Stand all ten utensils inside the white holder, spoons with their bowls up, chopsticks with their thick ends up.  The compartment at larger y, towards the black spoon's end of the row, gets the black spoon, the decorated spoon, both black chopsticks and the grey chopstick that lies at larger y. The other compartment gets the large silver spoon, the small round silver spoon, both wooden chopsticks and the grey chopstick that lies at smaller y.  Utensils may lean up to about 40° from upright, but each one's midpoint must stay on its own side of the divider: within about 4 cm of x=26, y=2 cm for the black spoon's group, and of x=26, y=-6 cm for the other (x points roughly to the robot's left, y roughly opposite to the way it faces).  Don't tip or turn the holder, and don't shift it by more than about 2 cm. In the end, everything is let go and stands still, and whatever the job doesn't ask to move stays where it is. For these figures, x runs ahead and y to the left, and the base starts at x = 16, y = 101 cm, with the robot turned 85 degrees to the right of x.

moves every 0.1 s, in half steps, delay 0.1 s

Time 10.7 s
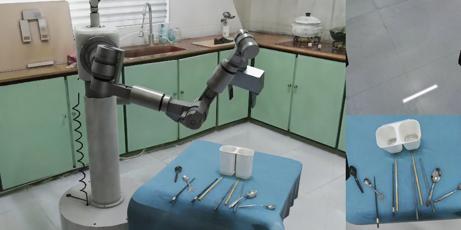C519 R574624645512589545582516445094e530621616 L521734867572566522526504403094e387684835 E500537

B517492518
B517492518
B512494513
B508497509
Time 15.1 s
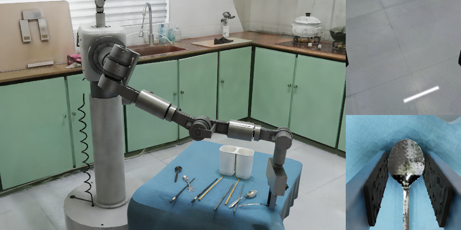C519 R604724609494600500496500400028e530639613 L521734871571566525530504405094e388684832 E500537

R492420537499500483490
R488420542499500472490
R488424544499502466490
R486428550499502464490
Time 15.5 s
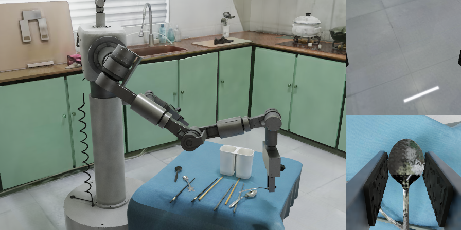C519 R603707616510599499495499400028e521650614 L521734871571566525530504405094e388684832 E500537

R488428557500500462490e442558523
R485432565500500462490e443552532
R485438567501502465490
R486440569499502464490
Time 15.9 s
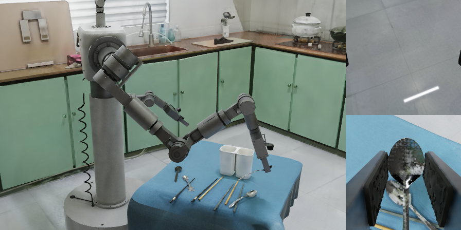C519 R601691630538593499494502400028e509662618 L521734871571566525530504405094e388684832 E500537

R485438571500502462490
R484440575500502462490
R484444575499502464490
R483444577499502464490
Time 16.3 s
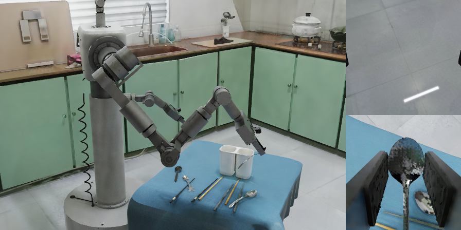C519 R598678644562579498492504400028e499670624 L521734871571566525530504405094e388684832 E500537

R485444577500502462490
R485446579498502461490
R483448579498502461490
R484450575499500464490
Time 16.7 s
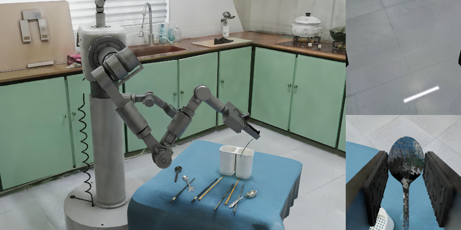C519 R595666661581558496491505401028e488676632 L521734871571566525530504405094e388684832 E500537

R483454570499500464490
R486464554499502470490
R488476542499502477490
R496486520500500487490
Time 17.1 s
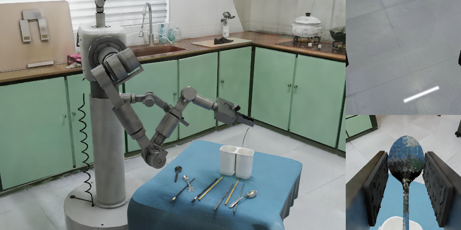C519 R592657674593536495491507401028e478680637 L521734871571566525530504405094e388684832 E500537

R498498506
hold
hold
hold
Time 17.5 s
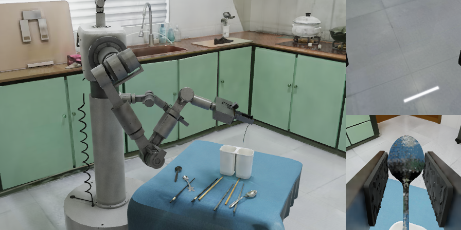C519 R592656676594533495492508401028e476681637 L521734871571566525530504405094e388684832 E500537

R500510500
R497520501
R497526501
R497526501
R498524499
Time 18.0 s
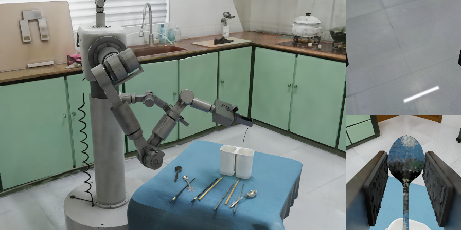C519 R592660676594533495492508401028e473682636 L521734871571566525530504405094e388684832 E500537

R498524499
R498526499
R497526501
R497524501
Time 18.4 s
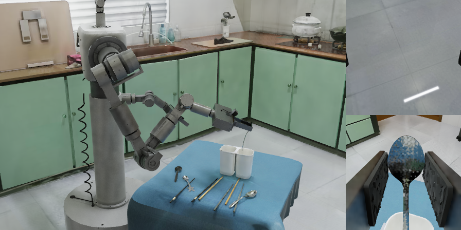C519 R591665676594533495492508401028e470682634 L521734871571566525530504405094e388684832 E500537

R498524499
R498524499
R497524501e480502504
R497524501e480502504
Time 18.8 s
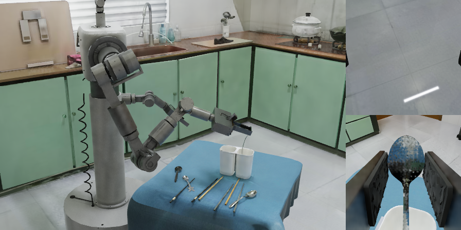C519 R591670676594533495492508401028e467683633 L521734871571566525530504405094e388684832 E500537

R497526501
R497526501
R497526501
R498526499
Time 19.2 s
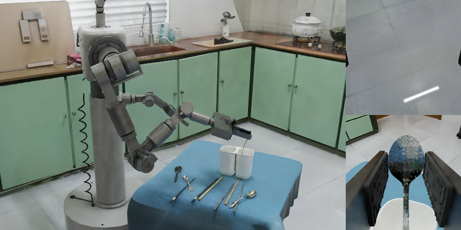C519 R591676676594533495492508401028e464684632 L521734871571566525530504405094e388684832 E500537

R498524499
R497524501
R497524501
R498526499
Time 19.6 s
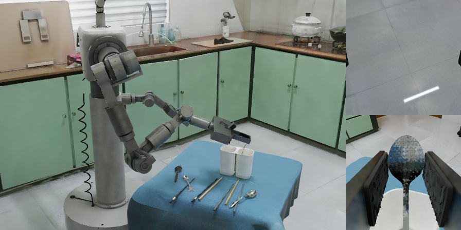C519 R590681676594533495492508401028e462684631 L521734871571566525530504405094e388684832 E500537

R498526499
R497524501
R497524501
R497524501
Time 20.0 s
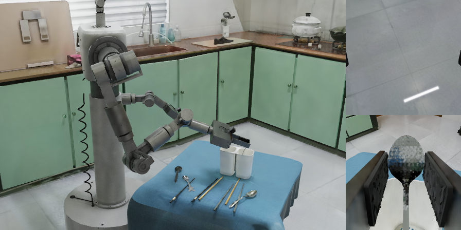C519 R590686677594533495492508401028e460684631 L521734871571566525530504405094e388684832 E500537

R497526501
R498514499500500500514
R500504500498500499511
R500500500500500500507
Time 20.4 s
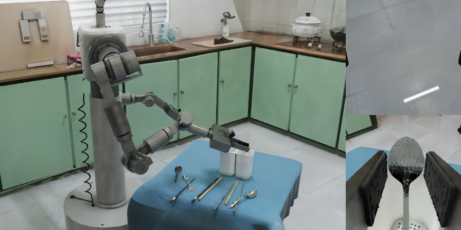C519 R590690676594533495492507401034e458685630 L521734871571566525530504405094e388684832 E500537

hold
hold
hold
hold
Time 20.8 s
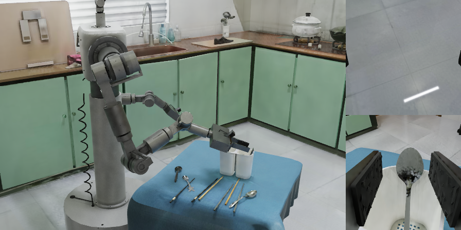C519 R590690676594533495492507401038e458685630 L521734871571566525530504405094e388684832 E500537

R480486502
R461470502
R453456483496496507500
R453444464493492515500
R474442432493488523518
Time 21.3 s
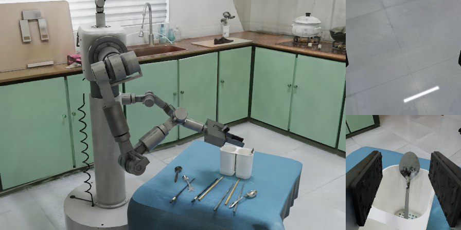C519 R582683675593536497494505400038e457684628 L521734871571566525531504405094e388684832 E500537

R490444415491484529518
R501464446495492515505
R502488486
hold
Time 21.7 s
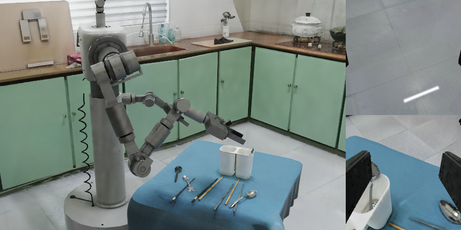C519 R580673662588548500501499400056e466682617 L521734871571566525530504405094e388684832 E500537

hold
hold
R503506497497498503500e506498500
R514524490491498510500e519496500
R528548478484498516500e533494502
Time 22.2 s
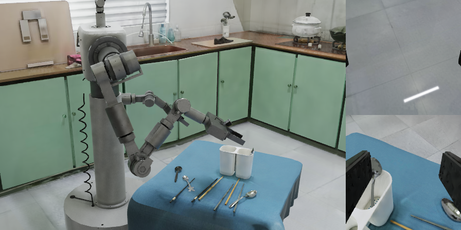C519 R580676662586550500502498400056e467682617 L521734871571566525530504405094e388684832 E500537

R540566467477496524500e547490503
R544580455472494533500e559484505
R545586447471492537500e570480504
R540590442469490543500e575474503
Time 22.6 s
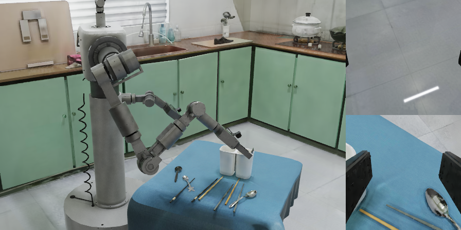C519 R588692654574567493508480402056e477680618 L521734871571566525530504405094e388684832 E500537

R532588439472486548500e580470505
R524578440477482551500e583464504
R512566443483480553500e581460503
R501552452492480552500e579456503
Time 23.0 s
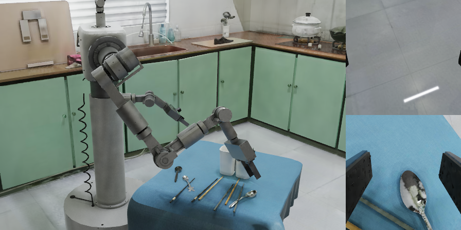C519 R593711641547587484531468410056e493673619 L521734871571566525530504405094e388684832 E500537

R489540463497478549500e573454501
R484526472502478547500e567454501
R481512481507480542500e561454501
R480502491510482535500e552458500
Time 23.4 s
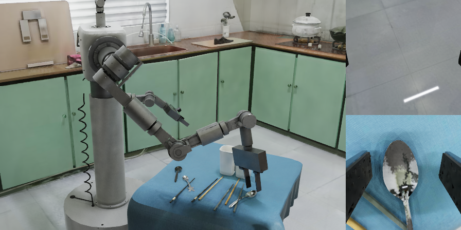C519 R590720633514598488555482419056e508664619 L521734871571566525530504405094e388684832 E500537

R480496496510484528500e540466498
R485494499508488521500e532472500
R494494500505494512500e519484500
R497496501e506494500
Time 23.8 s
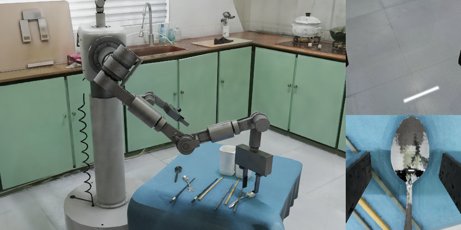C519 R586720632496600494565498424056e516658619 L521734871571566525530504405094e388684832 E500537

hold
hold
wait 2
R503508497
R506518496
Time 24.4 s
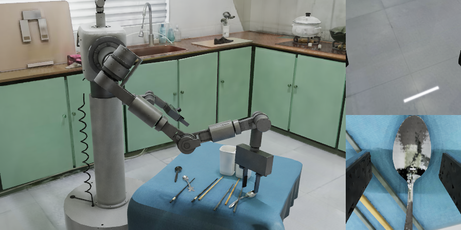C519 R586720633495600495565499424056e516657619 L521734871571566525530504405094e388684832 E500537

R506522496
R505520497
R503520499
R502522501
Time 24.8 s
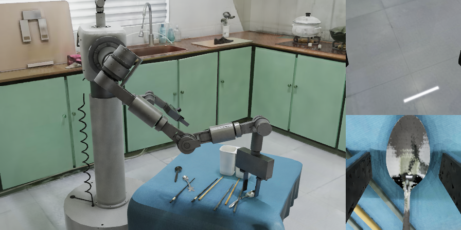C519 R586724632494600495565500424056e516657619 L521734871571566525530504405094e388684832 E500537

R502512501500500500460
R500502500500500500460
R500500500500498500464
R500500500500498500465
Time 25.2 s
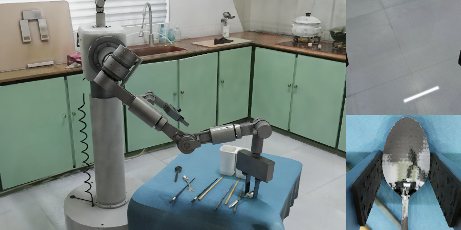C519 R587726631495600495565500424037e516657619 L521734871571566525530504405094e388684832 E500537

R500500500500500500465
hold
R501488509
R501478515
R501462528502504492490
R504444539503510484490
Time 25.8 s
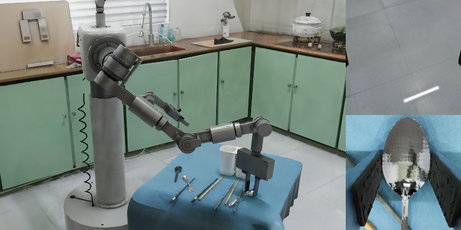C519 R587723633496600495565499424037e516658620 L521734871571566525530504405094e388684832 E500537

R503440541503516478490
R502442540505518472490
R500444538504518470490
R500446538503520472490
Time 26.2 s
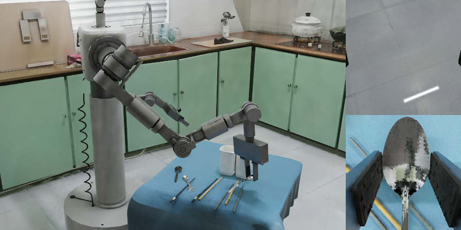C519 R589710643514599498555490417037e511662622 L521734871571566525530504405094e388684832 E500537

R502444539505520472490
R503442541505518470490
R502442539504520470490
R502444539504520470490
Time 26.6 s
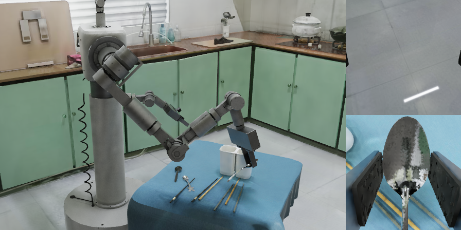C519 R589697651535594497538483409037e505667627 L521734871571566525530504405094e388684832 E500537

R502442540504518470490
R502440540504520470490
R503440541504520470490
R503440541504520470490
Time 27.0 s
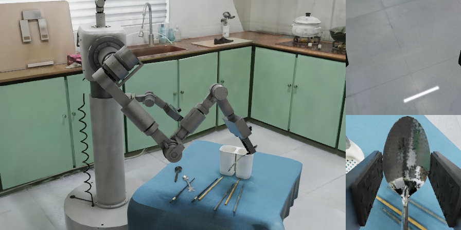C519 R590685659554584493519479404037e500670634 L521734871571566525530504405094e388684832 E500537

R503440541504520470490
R502442540503518472490
R501440542503518472490
R503440543504520470490
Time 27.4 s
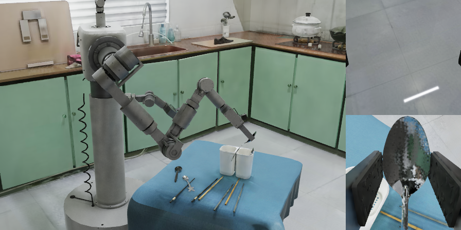C519 R591673667569570485499480402037e496672643 L521734871571566525530504405094e388684832 E500537

R503444543504520470490
R502448540504520470490
R502460532504518470490
R502474526504518470490
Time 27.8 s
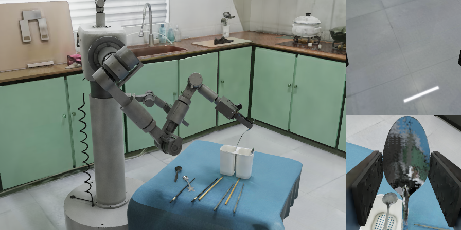C519 R591661675581553475480486403037e491673652 L521734871571566525530504405094e388684832 E500537

R500486513504520470490
R498496506504520470490
R500500500501516477490
R500498500501512484490
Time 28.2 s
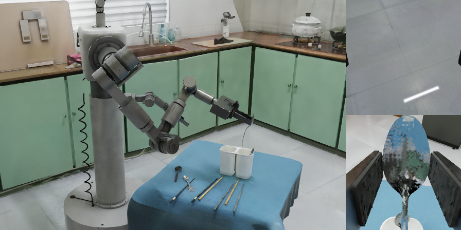C519 R592658677586535464464495407037e486675654 L521734871571566525530504405094e388684832 E500537

R500498500501506490490
hold
hold
hold
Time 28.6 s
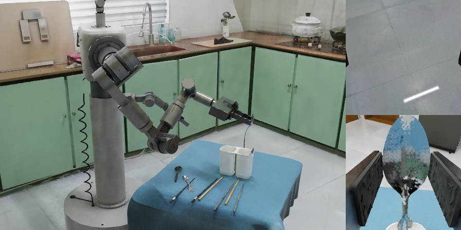C519 R592658677587531461460498408037e485675655 L521734871571566525530504405094e388684832 E500537

hold
R499510502
R499520502
R500524500
R498524499
R498524499
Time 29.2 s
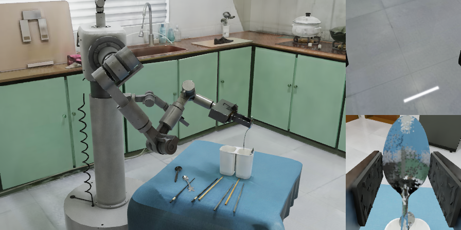C519 R591662678587531461460498408037e483676654 L521734871571566525530504405094e388684832 E500537

R500524500
R500524500
R500524500
R500524500
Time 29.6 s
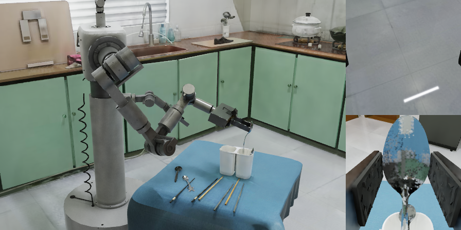C519 R591667678587531461460498408037e482677652 L521734871571566525530504405094e388684832 E500537

R500524500
R498524499
R498524499
R500524500
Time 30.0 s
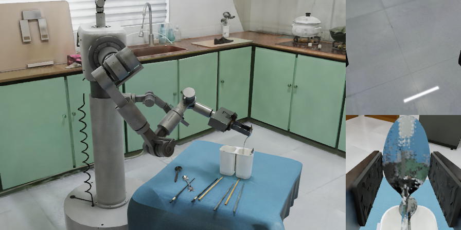C519 R591672678587531461460498408037e480678651 L521734871571566525530504405094e388684832 E500537

R500524500
R500524500
R500524500
R500524500
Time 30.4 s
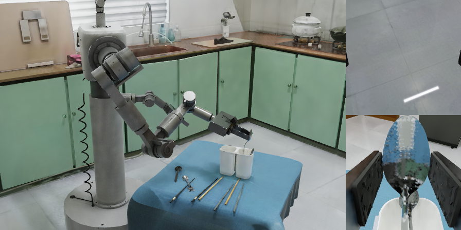C519 R591677678587531461460498408037e479679650 L521734871571566525530504405094e388684832 E500537

R498524499
R498524499
R500524500
R500524500
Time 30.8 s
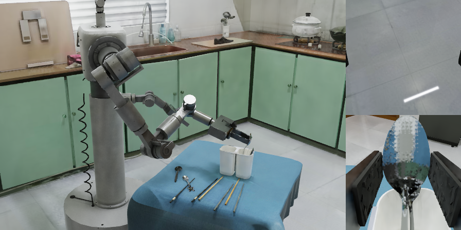C519 R591683678587531461460498408037e477679649 L521734871571566525530504405094e388684832 E500537

R500524500
R500524500
R500524500
R500514500500500500514
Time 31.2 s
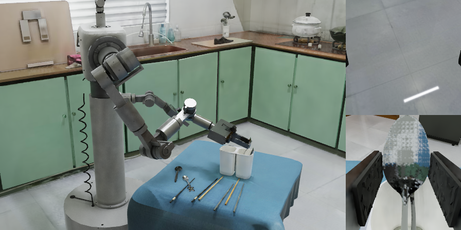C519 R591688678587531461460498408037e477680648 L521734871571566525530504405094e388684832 E500537

R500502500500500500510
R500498500500500500507
hold
hold
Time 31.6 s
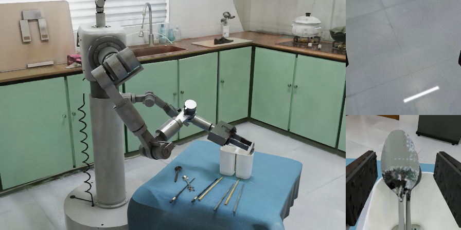C519 R591689678587531461460498408046e476680648 L521734871571566525530504405094e388684832 E500537

hold
hold
R483486507
R465470516
R450454517496494505500
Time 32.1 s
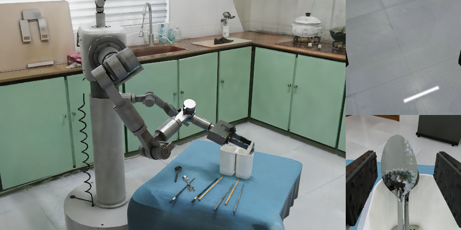C519 R589687679587530461460498408046e475680648 L521734871571566525530504405094e388684832 E500537

R439442518492488510500
R436432511489480513500
R434422504487474519500
R432418501487474521500
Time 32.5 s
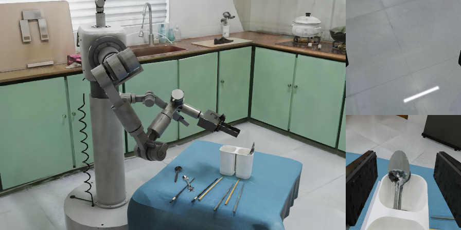C519 R576673683589535469472488405046e471681649 L521734871571566525530504405094e388684832 E500537

R434416504486474518500
R436418504486472518500
R437418507485476520500
R463450503494486513500
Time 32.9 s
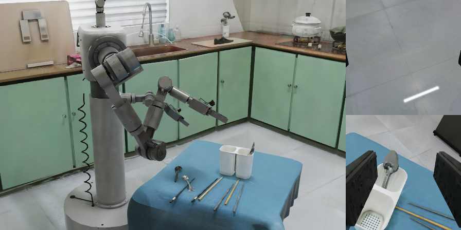C519 R563656682587545481494471404046e467679653 L521734871571566525530504405094e388684832 E500537

R480494502504494506500e308426618 L502496501
R492506498e409460554 L500496500
R493506502e486492510
Re513504494
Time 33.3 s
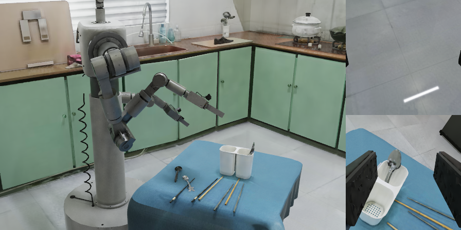C519 R559653683586548485500471404046e438669675 L521734871571566525530504405094e388679831 E500537

Re513504494
R500506506497496501500e503502497
R498526520492488510500e511508485
R493554534484476518500e526516471
R487580546477464526500e536524453
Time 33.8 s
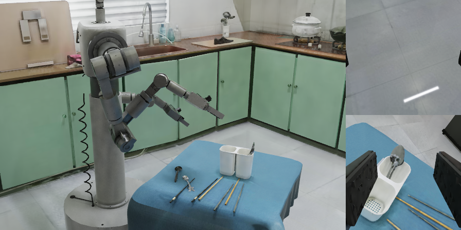C519 R558657686585552488507467406046e440670673 L521734871571566525530504405094e388679831 E500537

R476604549468454534500e547526440
R463620543462446538500e555526429
R448632525459440543500e560524421
R432636501455436546500e564520414
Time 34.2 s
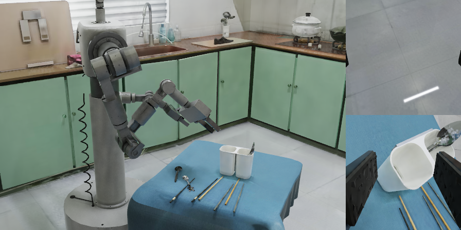C519 R551680696570571502550453427046e450675660 L521734871571566525530504405094e388679831 E500537

R421630476454434550500e565516412
R413620451456434551500e563508411
R409600430460436550500e558504412
R412580414463442549500e554498419
